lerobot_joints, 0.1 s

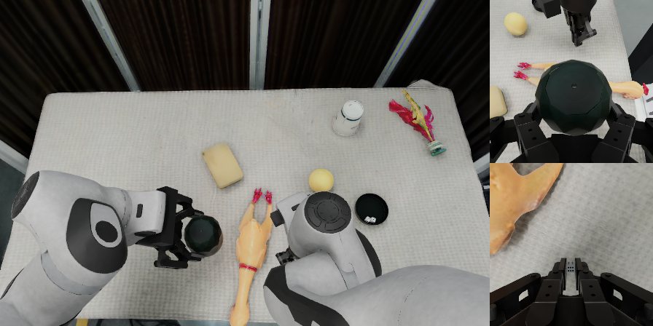R joints 12 9 12 -154 -6 160 -50, 368 -81 42, -2 -1 -100, 56 -83 0, 10. L joints -17 -22 16 -164 -51 138 76, 349 138 173, 8 -61 -79, -99 -13 0, 69. Camera 216 24 886, 39 6 -92, 14 -99 0
{"right_j1.pos": 11.7, "right_j2.pos": 8.8, "right_j3.pos": 12.0, "right_j4.pos": -153.7, "right_j5.pos": -6.1, "right_j6.pos": 160.5, "right_j7.pos": -49.9, "right_grip.pos": 12, "left_j1.pos": -16.9, "left_j2.pos": -21.9, "left_j3.pos": 16.0, "left_j4.pos": -164.5, "left_j5.pos": -50.7, "left_j6.pos": 137.7, "left_j7.pos": 75.9, "left_grip.pos": 81}

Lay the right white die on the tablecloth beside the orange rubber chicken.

{"right_j1.pos": 12.3, "right_j2.pos": 9.6, "right_j3.pos": 11.7, "right_j4.pos": -155.6, "right_j5.pos": -7.5, "right_j6.pos": 164.4, "right_j7.pos": -47.7, "right_grip.pos": 0, "left_j1.pos": -16.9, "left_j2.pos": -21.9, "left_j3.pos": 16.0, "left_j4.pos": -164.5, "left_j5.pos": -50.7, "left_j6.pos": 137.7, "left_j7.pos": 75.9, "left_grip.pos": 34}
